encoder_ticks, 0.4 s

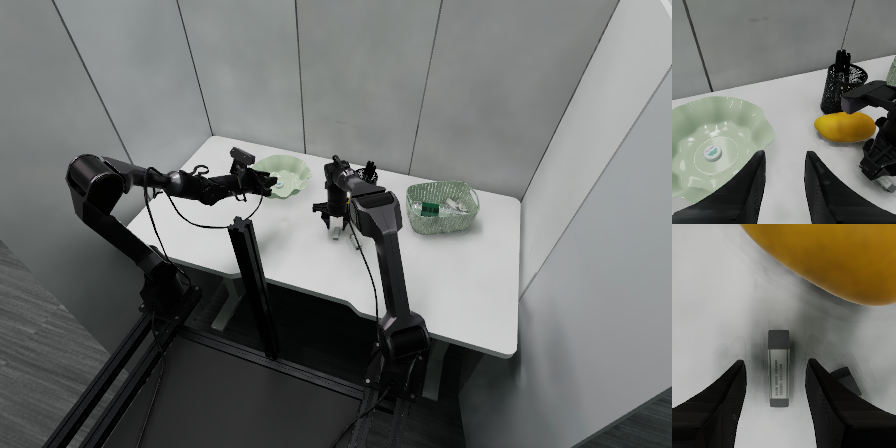R joints 36 134 -104 -2 63 24, 379 -30 34, 3 2 -100, 20 -98 -2, 39. L joints -23 77 -29 -1 -20 4, 347 159 199, 84 -35 -42, -38 -92 2, 25. Camera -412 -293 945, 64 21 -74, 32 -95 0
2454,3569,866,2023,2763,2326,39,1788,2921,1717,2032,1817,2095,25

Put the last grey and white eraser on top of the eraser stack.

2459,3581,895,2019,2747,2334,30,1788,2921,1717,2032,1817,2095,26
